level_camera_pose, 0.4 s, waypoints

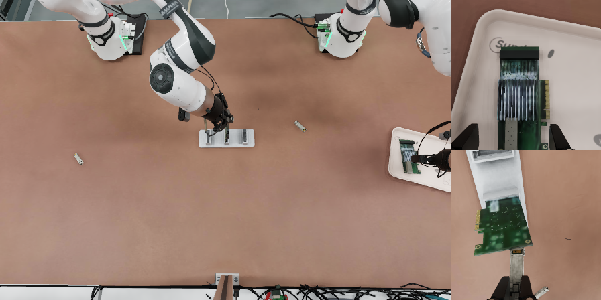R -6 843 411, 44 89 14, 6 -18 98, 13. L 704 963 294, 2 95 32, 100 0 -8, 66. Camera 1042, -2 94 33, 100 2 0
R499711353544589514506482598013 L676741324502595532600500492066

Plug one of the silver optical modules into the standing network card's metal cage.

R496711354550586511503486599000 L676752330503595531600500492066
